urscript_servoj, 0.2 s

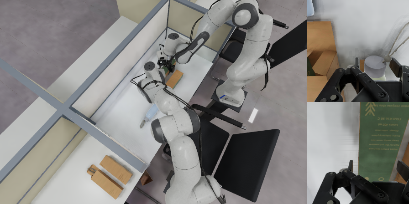R joints -44 30 47 -135 -24 155 -67, 507 -293 42, 1 19 -98, -100 6 0, 87. L joints -41 51 -4 -83 -10 140 57, 519 -162 24, -2 -20 -98, 100 -9 0, 66. Camera 223 363 1166, 19 -31 -93, -86 -52 0
servoj([-0.7672, 0.5167, 0.8174, -2.3515, -0.4234, 2.7107, -1.1706]) # right
rq_move(1) # right
servoj([-0.7225, 0.8853, -0.0700, -1.4452, -0.1787, 2.4426, 1.0008]) # left
rq_move(64) # left

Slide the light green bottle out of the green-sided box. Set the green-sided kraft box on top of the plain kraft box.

servoj([-0.7489, 0.5477, 0.8011, -2.3349, -0.4263, 2.7231, -1.1537]) # right
rq_move(76) # right
servoj([-0.7179, 0.8798, -0.0755, -1.4550, -0.1825, 2.4498, 0.9981]) # left
rq_move(180) # left
